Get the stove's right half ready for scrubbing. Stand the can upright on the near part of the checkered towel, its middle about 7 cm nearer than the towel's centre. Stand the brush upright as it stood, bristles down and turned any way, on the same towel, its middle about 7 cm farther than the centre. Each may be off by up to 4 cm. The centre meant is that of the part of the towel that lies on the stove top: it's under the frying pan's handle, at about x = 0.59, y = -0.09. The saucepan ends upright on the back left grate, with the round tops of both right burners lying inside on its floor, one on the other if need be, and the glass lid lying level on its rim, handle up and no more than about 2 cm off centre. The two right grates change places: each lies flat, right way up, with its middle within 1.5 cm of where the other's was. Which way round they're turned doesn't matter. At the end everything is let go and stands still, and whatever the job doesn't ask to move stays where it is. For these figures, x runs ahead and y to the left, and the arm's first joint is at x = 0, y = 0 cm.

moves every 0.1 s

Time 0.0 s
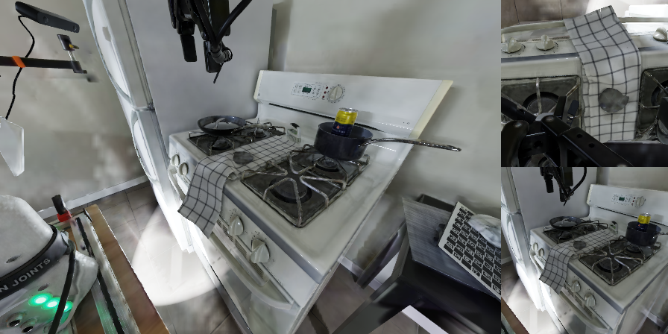C532 R480502332497599517440485578087e379446262

R510502505500501499500
R520503510
R538507519500502497500
R548508525500503496500
R555508529500503495500
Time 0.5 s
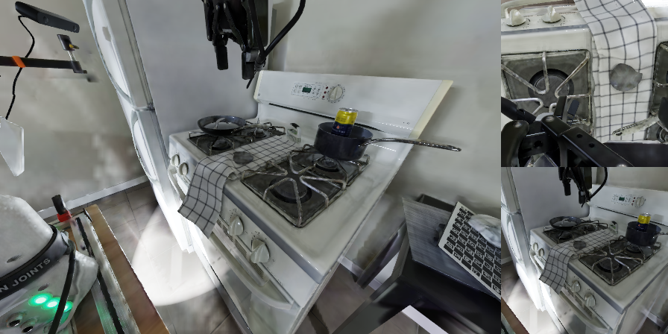C532 R496505340504599517442488581087e389442271

R556508530500503495500
R558507530501503495500
R557508529501504495500
R557508529501504495500
R557508530500503495500
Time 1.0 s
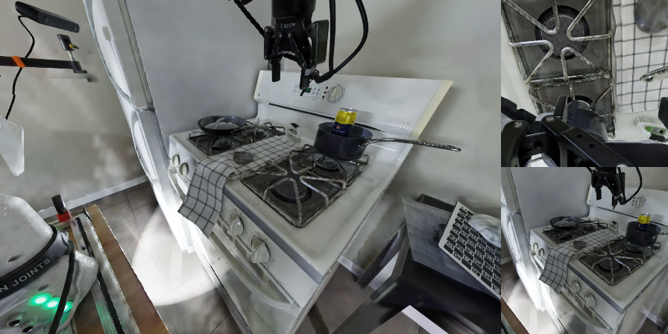C532 R526510355515597517446493584087e410440289

R557508530500503495500
R558507530500503495500
R557507530501504495500
R557508530501504495500
R556508528500503495500
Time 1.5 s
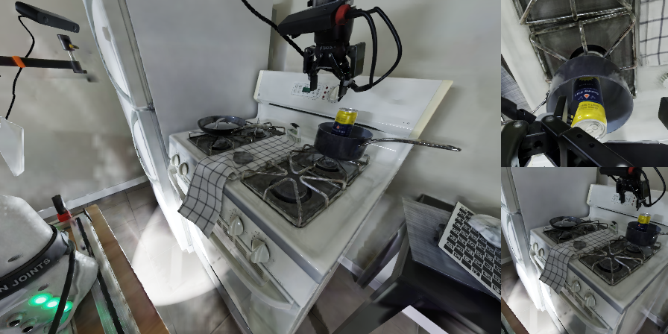C532 R556515370525595516451498587087e430447308

R554507527500503495500
R541504521500503497500
R530503516500502498500
R513500507
R504498502
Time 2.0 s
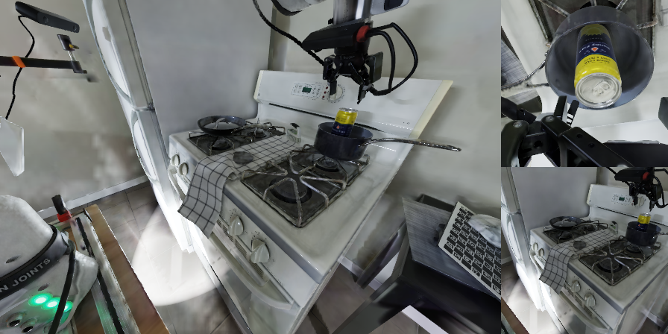C532 R572517378530594515454501589087e444458318

hold
hold
hold
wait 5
R503512498
R506523495
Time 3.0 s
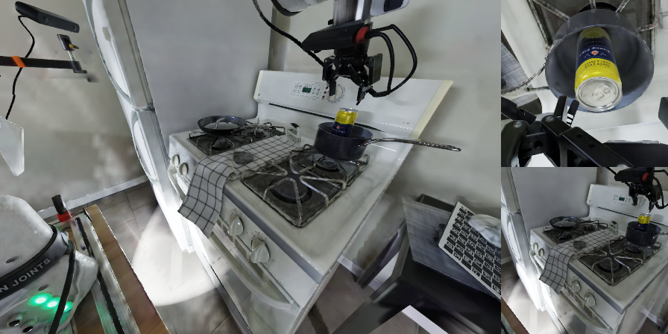C532 R572519377530594515454500589087e444458318

R510533497
R512533502
R510526505
R509521505
R505510502501500499460
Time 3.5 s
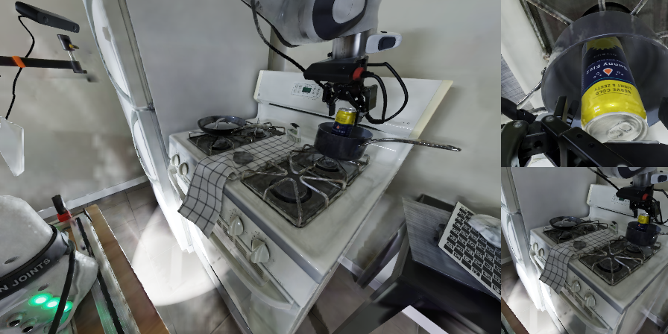C532 R576534378530594515454500589086e448462320

R503503501501500499460
R501499500500499500460
R500499500500499500467
R501500501500500500475
R501500501500500500483
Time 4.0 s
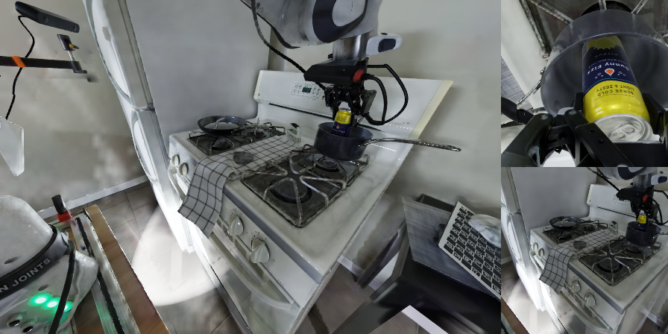C532 R576534378530594516454500589059e448462320

R501500501500500500483
R501489501500500500460
R501478501500500500460
R501458501500500500460
R500447499
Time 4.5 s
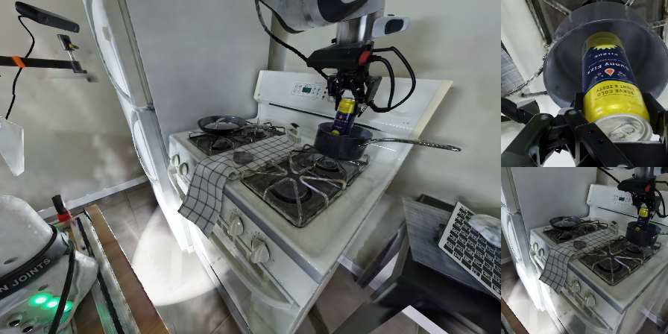C532 R576523378530594516454499589059e447461319

R489448510
R477455522
R462477539
R455492544
R452502544
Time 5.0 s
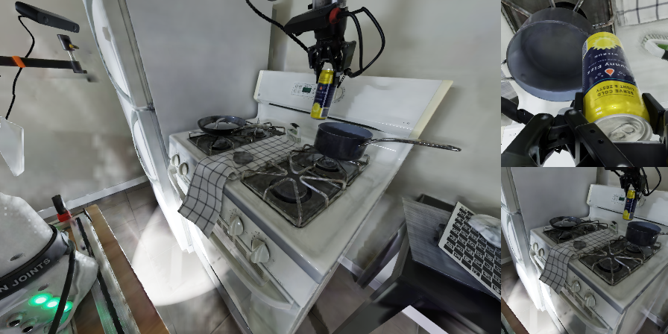C532 R559509395529594516453499589059e439456321

R454500543
R457505540
R461515537
R476535524
R488544513
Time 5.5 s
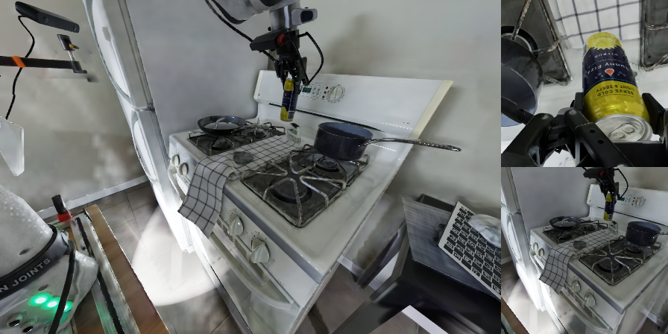C532 R539519413529594515454500589059e431453323

R499548501
R502545501
R502535502
R503527502
R502515501
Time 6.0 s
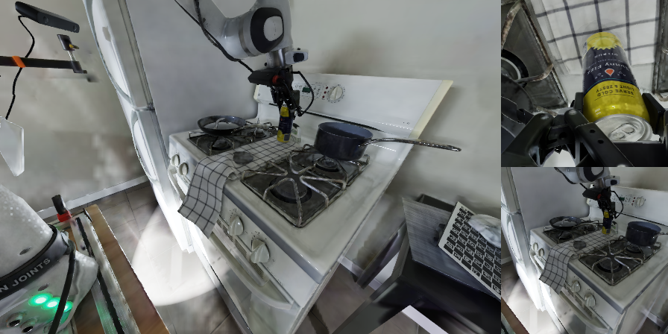C532 R539540413529594515454500589059e432455326

R502509501
R502503501
R502501501
R502501501500500499529
R502501501500500499529
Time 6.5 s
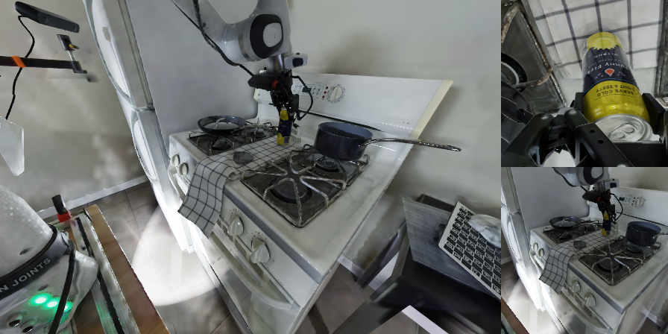C532 R539542413530594516454500589062e432455326

R502500501500500499529
R501501501500500500522
R501501501500500500513
R501501501500500500505
R502500500
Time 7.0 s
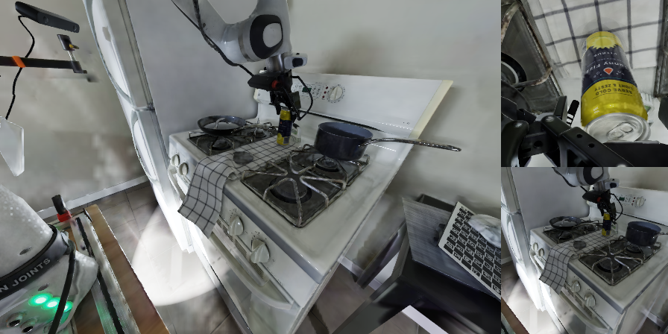C532 R539542413530594516454500589087e432455326

hold
hold
hold
hold
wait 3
R496490499
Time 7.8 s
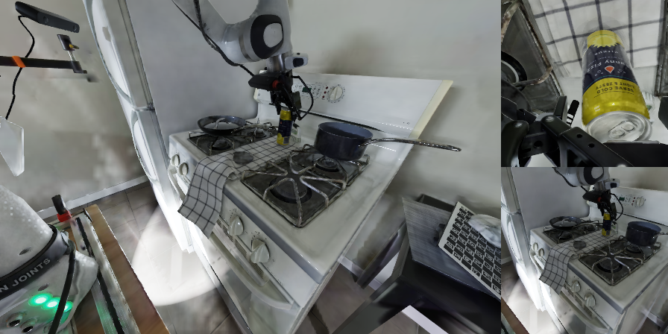C532 R539542413530594516454500589087e432455325

R493480497
R482467488499500501500
R474462481498499502500
R460474468496496504500
R452488459495494506500
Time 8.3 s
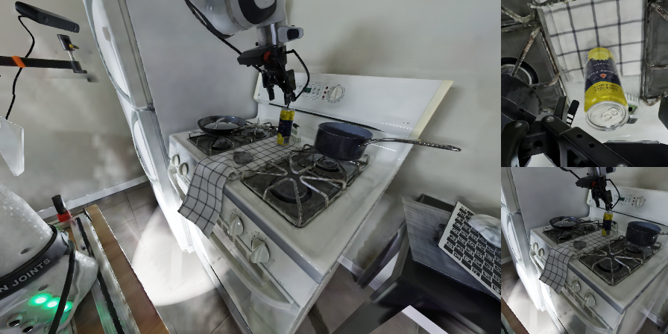C532 R526527404524596513450501587087e424447315

R447498454495494508500
R447497454495493508500
R447502455494493508500
R449509456494493508500
R457528463495494507500
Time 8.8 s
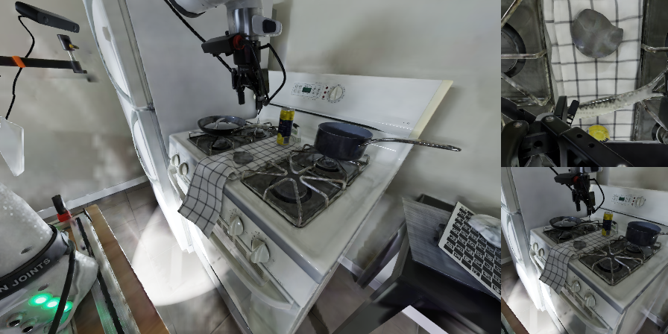C532 R499529381508600505439501579087e411440296

R465542470496495506500
R477554480497496504500
R485555487498497503500
R491542492499498502500
R494532494499498502500
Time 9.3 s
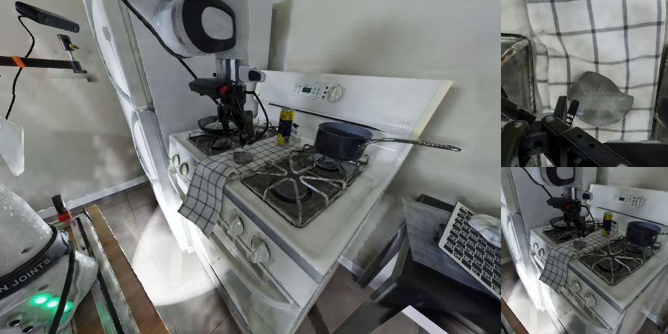C532 R489553372500600500434500575087e411440295

R497513497
R499504499
hold
hold
hold
R503511497
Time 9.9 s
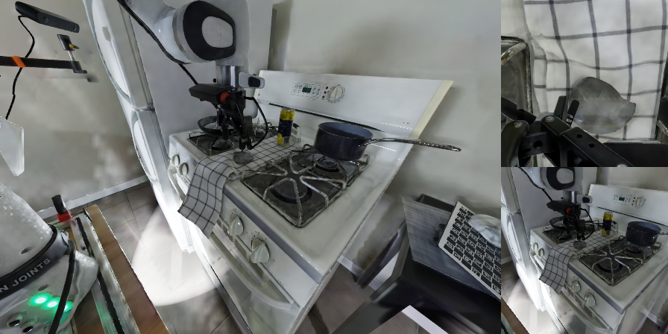C532 R489556372500600500434500575087e412440297

R507522494
R509530494
R507530496
R503522500
R503517501
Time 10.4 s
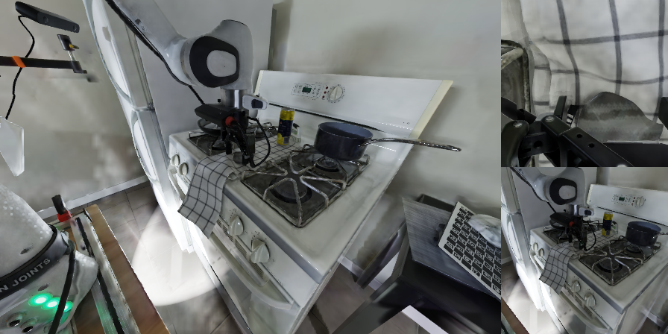C532 R491568370500600500434500575087e416441302

R505510503
R506506505
R505504503500500500481
R502505501500500500481
R500505498500501500484
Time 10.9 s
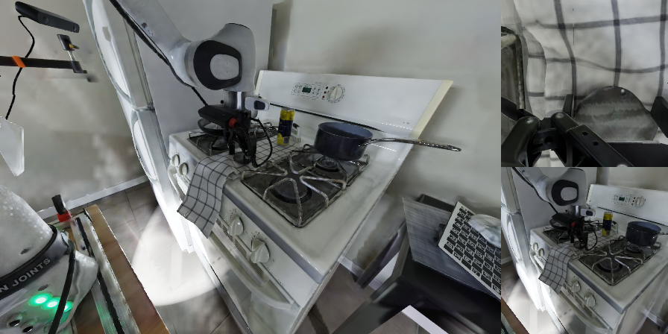C532 R493569372500600501434499575072e417442304

R500508495499501500493
R499509494
R499509495
R499508495
R499508495
R499508495
R499508495
R499508495
R499508495
R499508495
R499508495
R499508495
R498500495
R498491495
R493485496498500500518
R490481500499500499518
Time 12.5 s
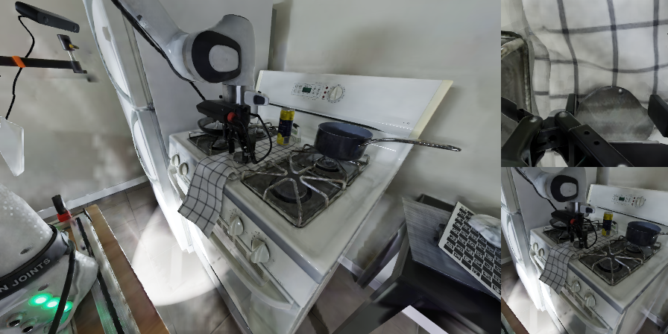C532 R492564371500600500434500575076e416441302

R491490501499500500516
R496499500500500500507
R502503498
R501502499
hold
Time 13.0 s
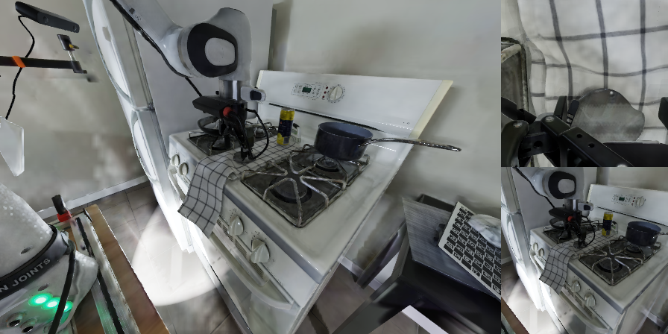C532 R490563371500600500434500575087e414441300

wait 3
R501507501
R501514501
R502518502
R502517502
R504509504
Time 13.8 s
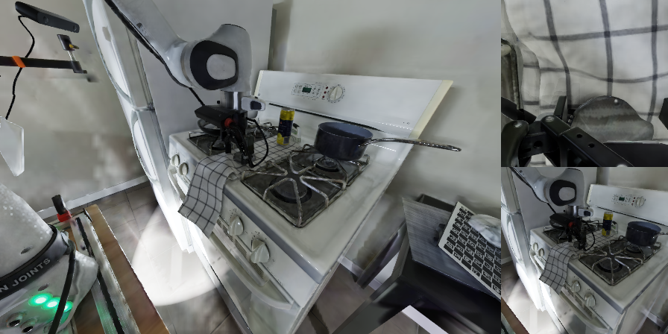C532 R490569372500600500434500575087e416442303

R505505505
R504501504500500500481
R502501501500500500481
R500501499500500500484
R499502499500500500487
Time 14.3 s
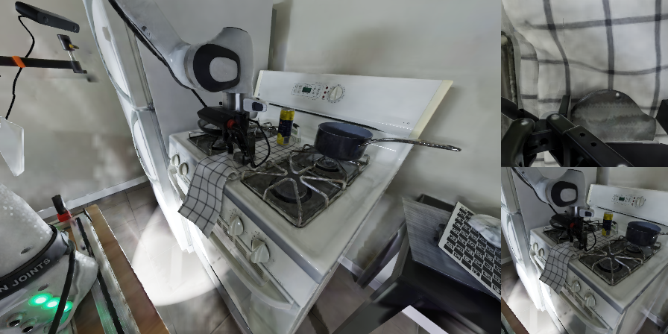C532 R492570373500600500434500575081e417442305

R499502499499500500487
R499502499499500500487
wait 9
R500489498
R501478498
R503454497
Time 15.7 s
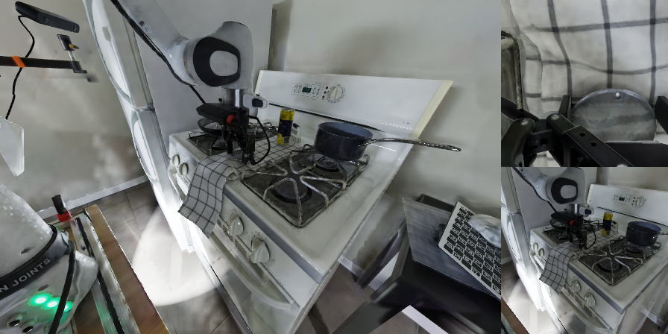C532 R492565373500600499434501575081e416442303

R506438497
R505431494
R505432495
R522442499501501499490
R538450501502503498490
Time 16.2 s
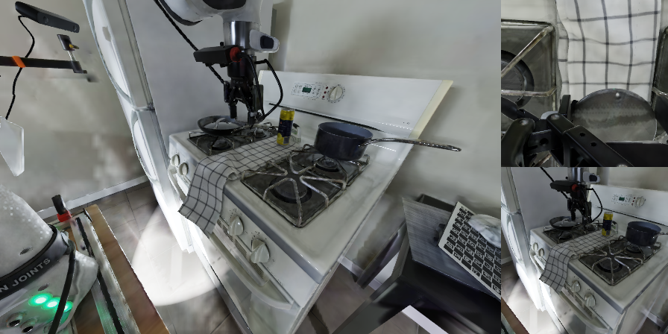C532 R498533371501600500435501576081e411440294

R558475504502504498490
R564493508503504498490
R569501511503504497490
R568497511503504496490
R566492510504504496490
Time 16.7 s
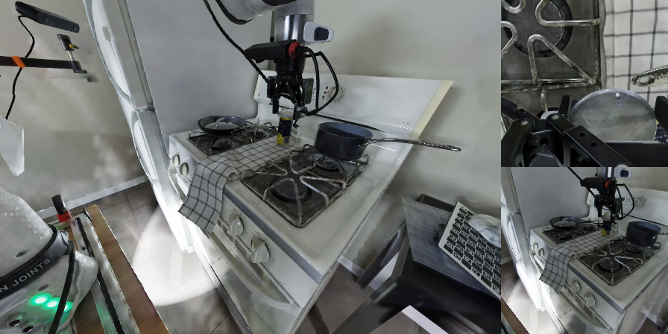C532 R531531374507600504442501581081e426446309

R566494510504504496490
R567496509503504496490
R567495510503504497490
R564494510503503497490
R563493508503503497490
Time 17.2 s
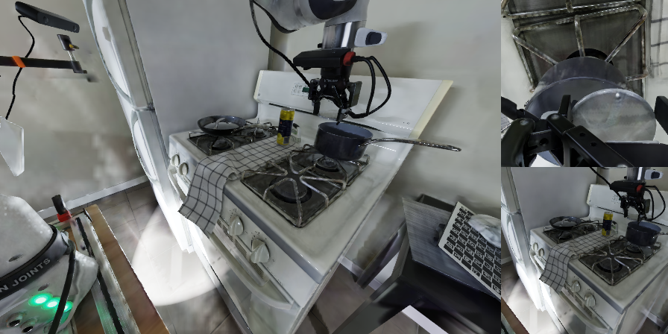C532 R565532378514599507449501586081e446462322

R549493507503503497490
R536493508502502498490
R517492505
R505492503
R499493501
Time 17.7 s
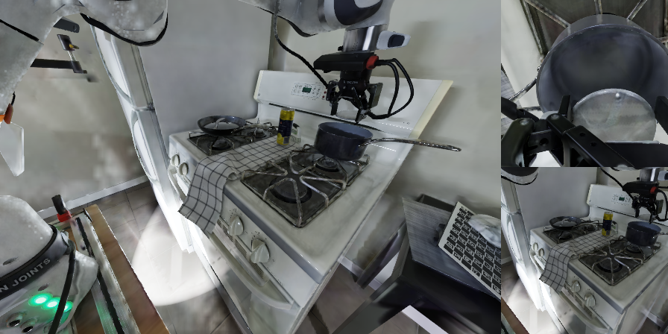C532 R577532380516598508451501587081e458476325

R500492501
R500494501
R501494501
R501494501
R501494501
R501494501
R501494501
R501494501
R501494501
R500495500
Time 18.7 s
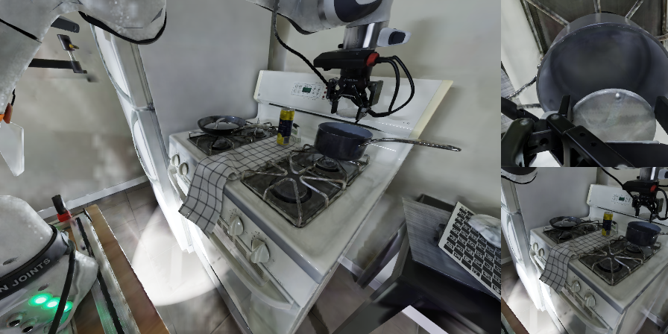C532 R577531380516598509451501587081e458475325

R500498500
hold
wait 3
R503508501
R506518502
R509530503
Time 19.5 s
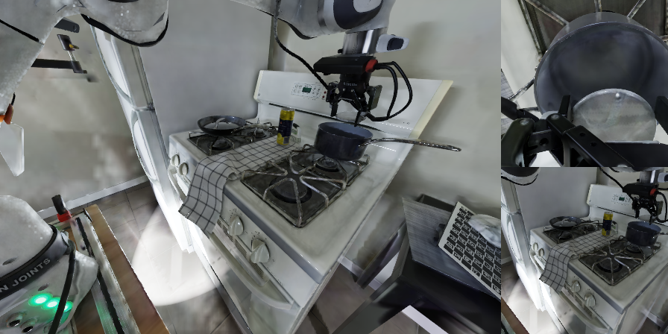C532 R579536381516598509451500587081e459477325

R509533504
R507532504
R506531504
R506533503
R507533503
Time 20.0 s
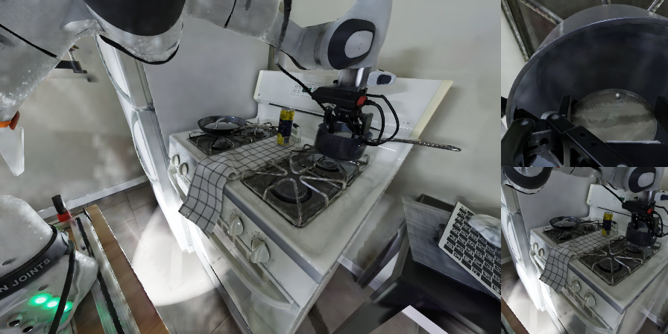C532 R582553382516598509451500587081e462483327

R505525502
R504516502
R502506501501500500514
R501502501500500500506
R501500500500500500506
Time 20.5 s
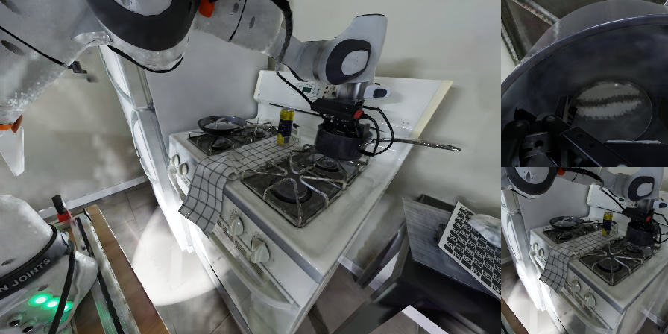C532 R583559383517598509451500587087e463486328

hold
hold
hold
hold
hold
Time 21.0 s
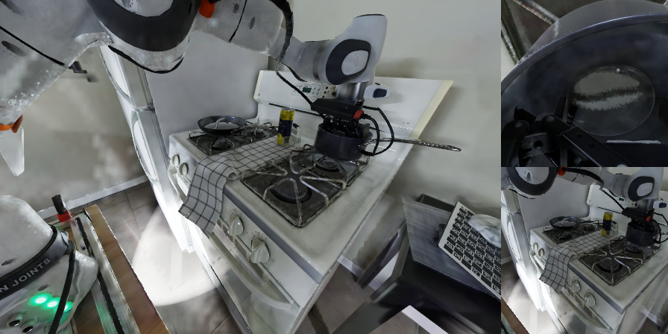C532 R583559383516598509451500587087e463486328

hold
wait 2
R498489499
R496477498
R493461496
R491455494
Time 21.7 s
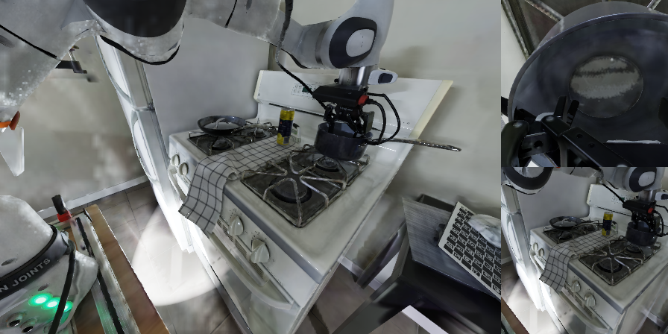C532 R582548382517598510451500587087e461482327

R490454495
R489456496
R479460505500500499500
R468463513501500498500
R453479526501501496500
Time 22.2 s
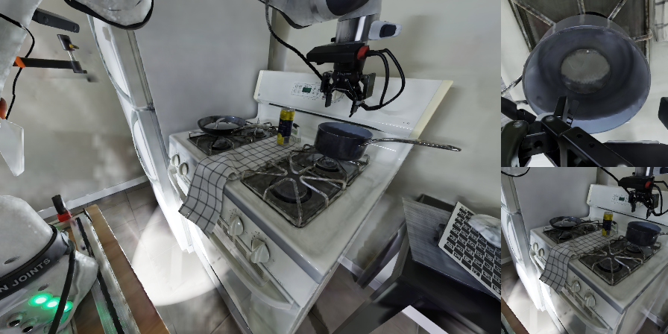C532 R571526385518598511451500587087e452469324

R447493532502502495500
R445504535502502495500
R447503534503502495500
R450499531503502495500
R450500530502501495500
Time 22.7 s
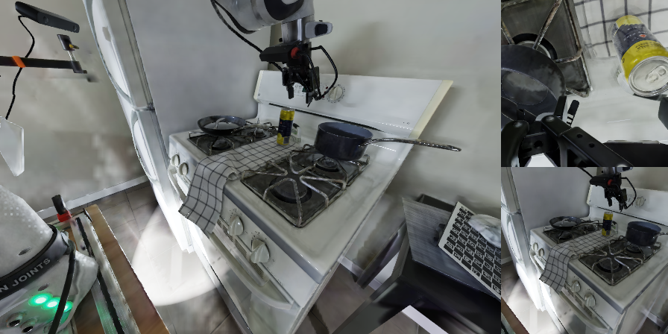C532 R543525405527595514453500588087e432453322

R461501523501501496500
R472500517501501497500
R489500505
R496501500
R500501498
